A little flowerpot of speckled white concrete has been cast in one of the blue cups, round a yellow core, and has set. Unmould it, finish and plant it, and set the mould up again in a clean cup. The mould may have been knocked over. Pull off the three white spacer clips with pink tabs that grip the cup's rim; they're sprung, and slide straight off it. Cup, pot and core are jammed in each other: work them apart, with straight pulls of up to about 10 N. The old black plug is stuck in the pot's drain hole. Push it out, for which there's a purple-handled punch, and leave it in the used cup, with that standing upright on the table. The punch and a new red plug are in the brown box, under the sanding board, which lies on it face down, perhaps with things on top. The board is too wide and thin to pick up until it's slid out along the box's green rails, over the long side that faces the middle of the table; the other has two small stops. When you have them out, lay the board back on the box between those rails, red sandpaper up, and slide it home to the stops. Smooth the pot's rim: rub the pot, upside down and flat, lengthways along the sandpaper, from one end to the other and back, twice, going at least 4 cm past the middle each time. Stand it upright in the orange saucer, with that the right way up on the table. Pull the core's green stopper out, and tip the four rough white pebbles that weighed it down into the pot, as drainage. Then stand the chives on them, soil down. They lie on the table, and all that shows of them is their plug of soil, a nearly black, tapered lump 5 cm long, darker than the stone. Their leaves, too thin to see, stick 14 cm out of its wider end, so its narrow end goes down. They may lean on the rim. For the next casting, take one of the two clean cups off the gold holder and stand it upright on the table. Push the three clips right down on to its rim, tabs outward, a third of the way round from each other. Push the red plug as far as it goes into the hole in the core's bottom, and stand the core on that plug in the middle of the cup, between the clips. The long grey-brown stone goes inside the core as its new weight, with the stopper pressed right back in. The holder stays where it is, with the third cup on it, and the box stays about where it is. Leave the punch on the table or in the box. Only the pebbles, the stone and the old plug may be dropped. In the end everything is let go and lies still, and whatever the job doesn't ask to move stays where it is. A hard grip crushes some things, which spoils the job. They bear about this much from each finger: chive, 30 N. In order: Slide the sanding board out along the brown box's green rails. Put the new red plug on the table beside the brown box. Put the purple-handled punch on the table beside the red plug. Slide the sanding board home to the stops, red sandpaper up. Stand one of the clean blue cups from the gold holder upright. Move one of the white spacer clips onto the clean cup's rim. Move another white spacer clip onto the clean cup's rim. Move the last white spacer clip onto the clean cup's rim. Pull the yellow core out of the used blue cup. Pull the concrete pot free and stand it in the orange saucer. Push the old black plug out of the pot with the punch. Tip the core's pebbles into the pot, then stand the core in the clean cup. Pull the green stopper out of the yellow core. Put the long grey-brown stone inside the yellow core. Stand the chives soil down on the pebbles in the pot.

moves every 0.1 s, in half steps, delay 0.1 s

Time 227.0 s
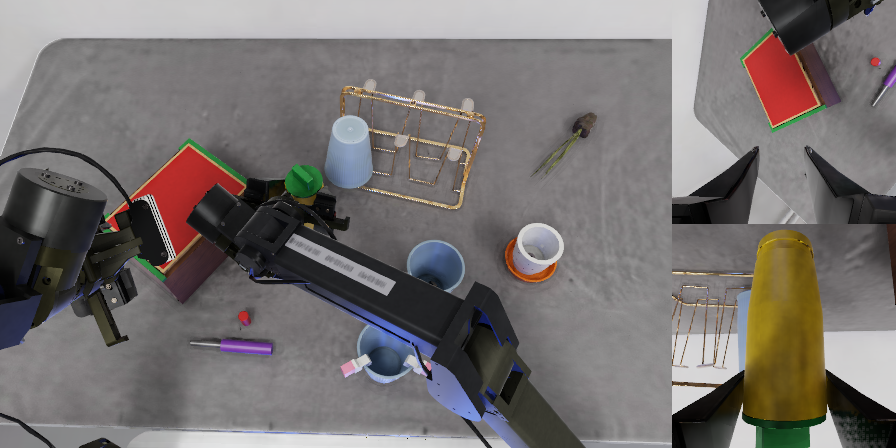C563 R482677355526555579404506527055 L434635314494582557529556422034

R473476438502470477490
R471478436505468479490
R480482438504470477490
R484486442506472477490
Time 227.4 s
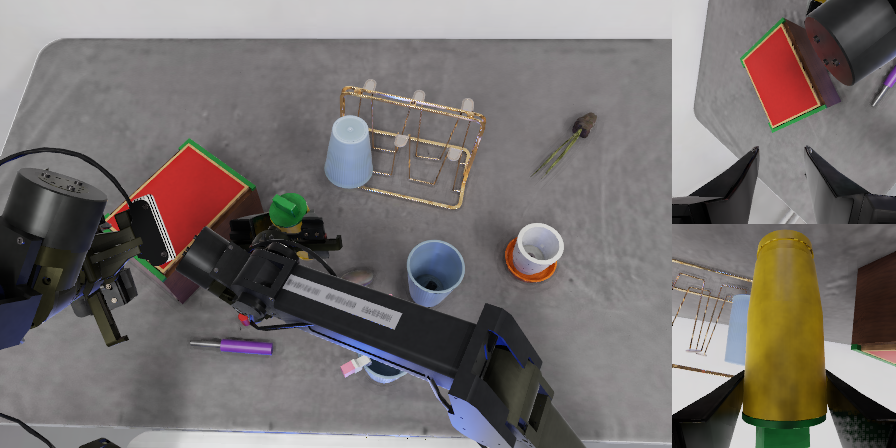C563 R477677342517555582402519507055 L434635314494582557529556422034

R486488439506472477490
R488488439506472477490
R489484443506472475490 L503508495494510489500
R489482445506472475490 L509518490489520480500
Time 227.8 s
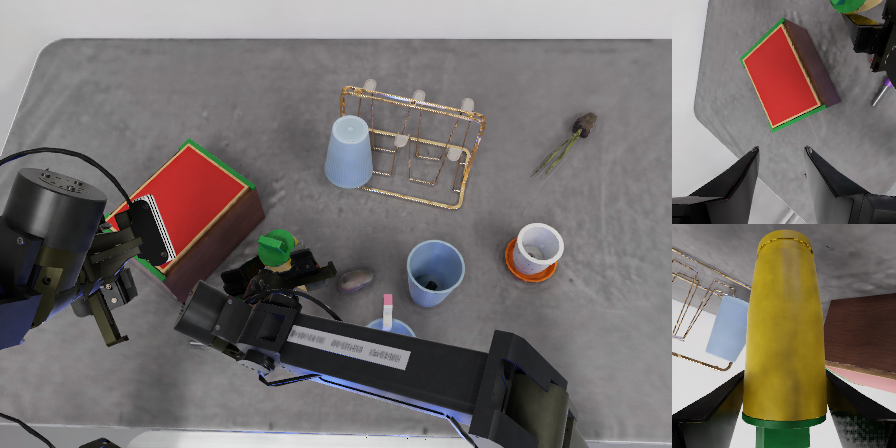C563 R473679329507554584407533486055 L433635313495583556530555422034

R486478450508472474490 L522520496491530471500
R484476452508472474490 L529520505495534468500
R480468455508472474490 L533528505495536468500
R479462457508472476490 L534538498493536471500
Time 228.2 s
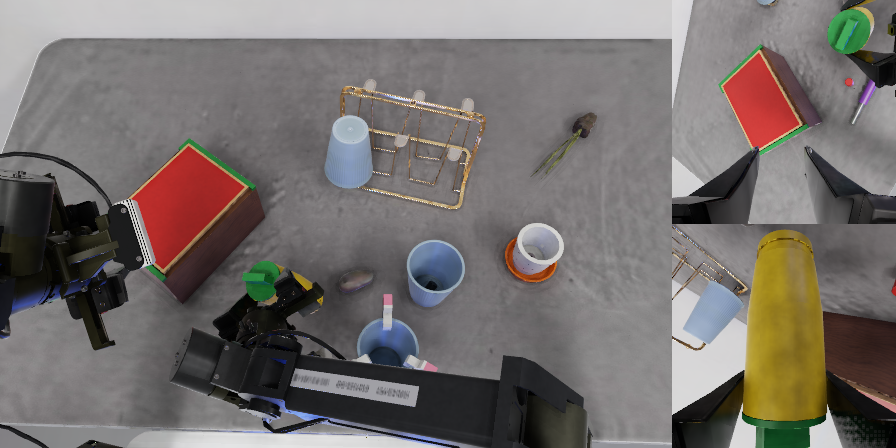C563 R469679317497554584420549466055 L436641313521585549526543414034

R483460456510470476490 L536542486489536469500
R487460456513470478490 L537540476489534469500
R494470477510482486490 L539534465490532467500
R499476496507494495490 L540528461492530465500
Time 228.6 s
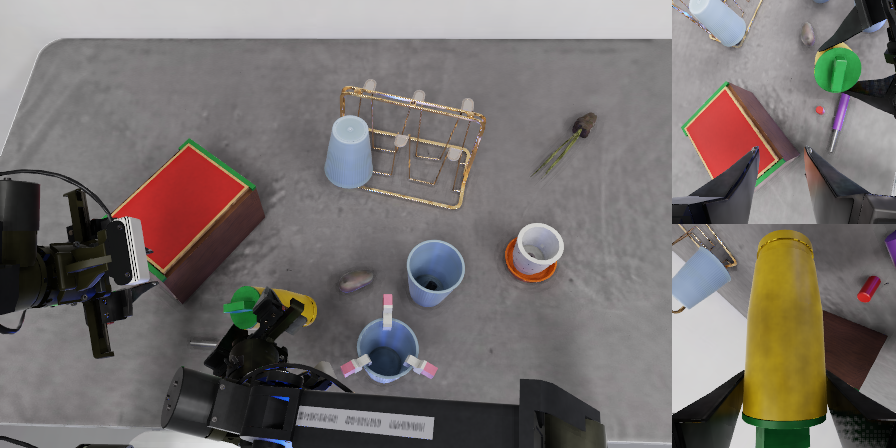C563 R464674308487553584435559453055 L442650310545582535516532406034

R506482509506502499490 L540520461494526463500
R505482507506502499490 L537514464494522466500
R505482507506502501490 L532508470497516472500
R505484507506502501490 L527508479499512480500
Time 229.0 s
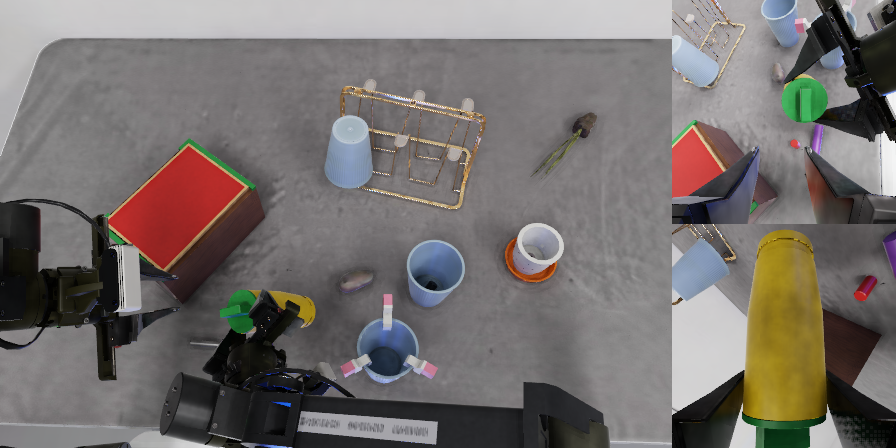C563 R465674308487552584436560453055 L447654305563573526510526404034

R505486507504504501490 L524508488500508488500
R505490505 L521506494500504490500
R503494504 L519504495499502492500
L517504495499502492500
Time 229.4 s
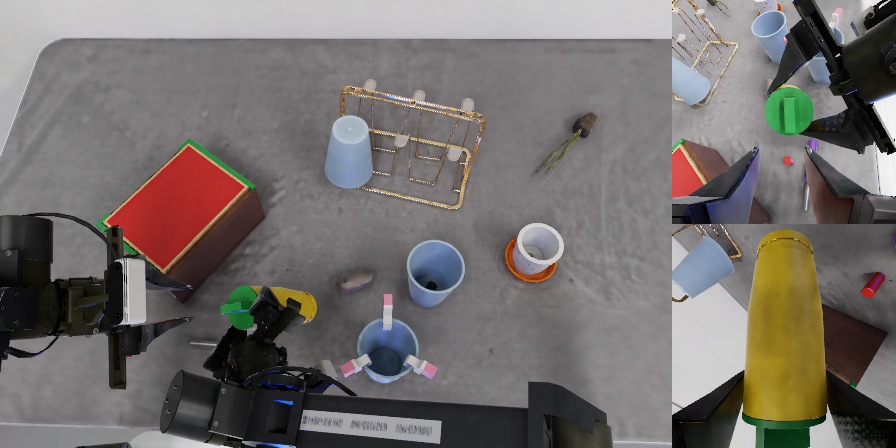C563 R465673309488551585435561454055 L451657303569568524507526404034

L517504493499504492500
L517504493498504490500
L515502493499502492500
L510498496
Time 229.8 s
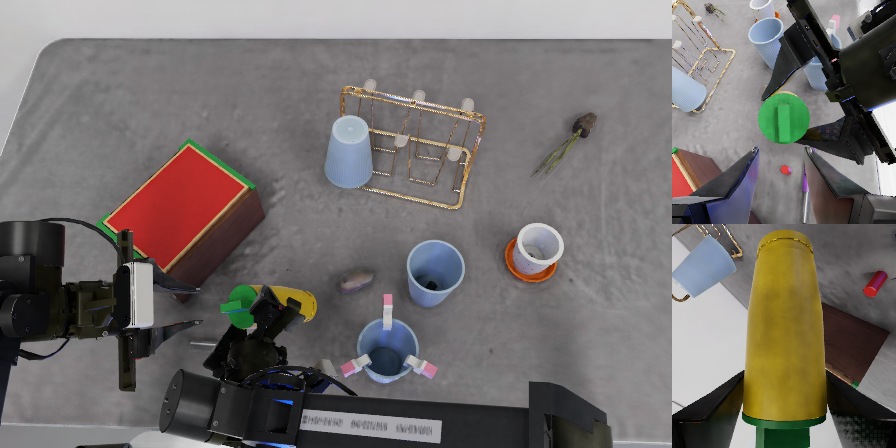C563 R465672309488551585435561455055 L453658302572566523507526404034

L506496497
L503496495
L503498495
L505498495
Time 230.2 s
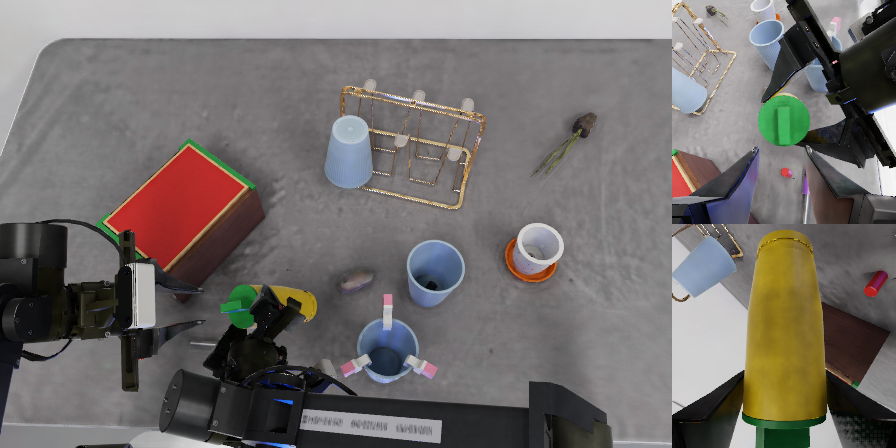C563 R465672309488551585435561455055 L453658303572565523507526404034

L503498495
L501498496
hold
hold
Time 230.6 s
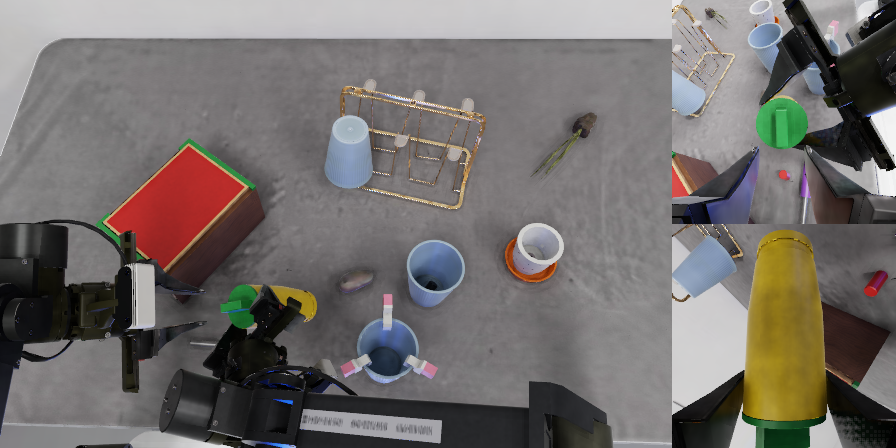C563 R465672309488551585435561455055 L454658302573565522507525403034

hold
hold
L513510504
L524520508
L527526514500500500500
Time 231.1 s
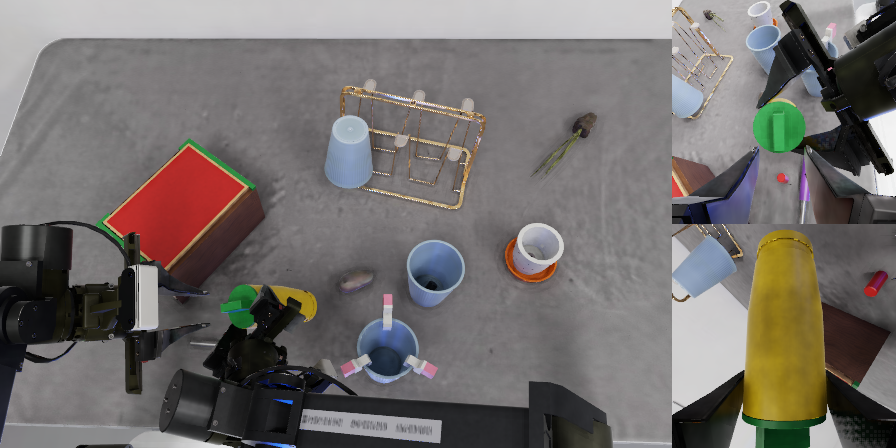C563 R465672309488551585435561455055 L457659302574564521506524403034

L521524517
L516520513
L508514511
L506512509
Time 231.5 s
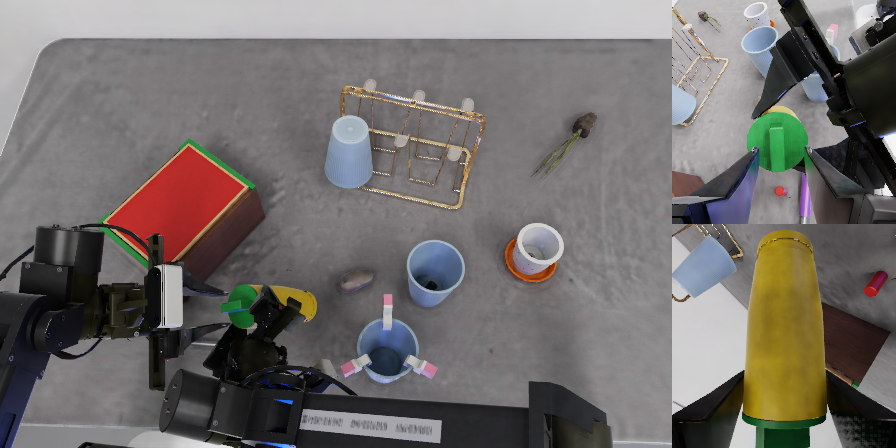C563 R465672309488551585435561455055 L460663303574564520506524403034

L508512509
L508512511502498502500
L508512511
L508512511
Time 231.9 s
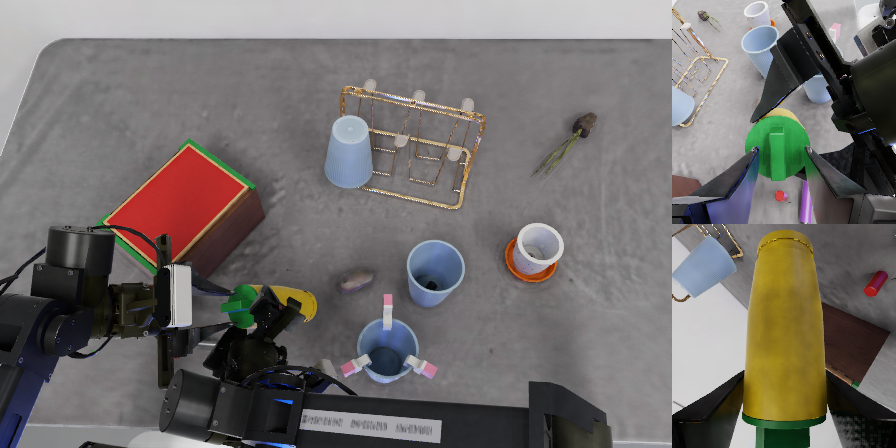C563 R465672309488551585435561455055 L462664304574564520506524403034

L506512509
L501508508
L499504506
L499504506
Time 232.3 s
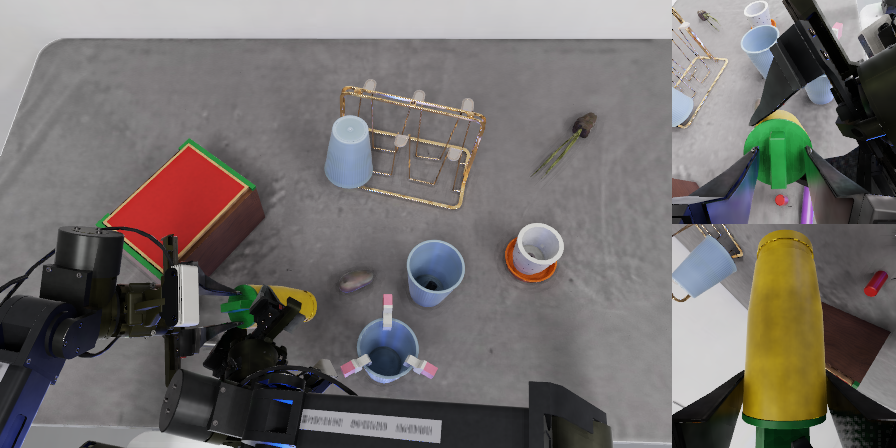C563 R465672309488551585435561455055 L463665304574564520506524403034

L499504506
L499504506
L499502504
hold
